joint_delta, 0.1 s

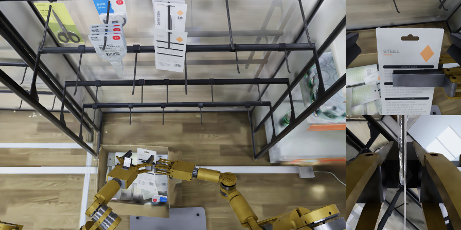R joints -98 96 91 -62 93 57 101, 343 79 564, 26 95 -18, -63 31 72, 5. L joints 93 113 -47 -106 37 76 -34, 369 82 628, 61 -35 -71, -30 -93 20, 90. Camera 68 -50 1909, 35 -1 -94, -5 -100 -1

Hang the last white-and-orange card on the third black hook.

R599478514678553609409495 L500500500500500500500501
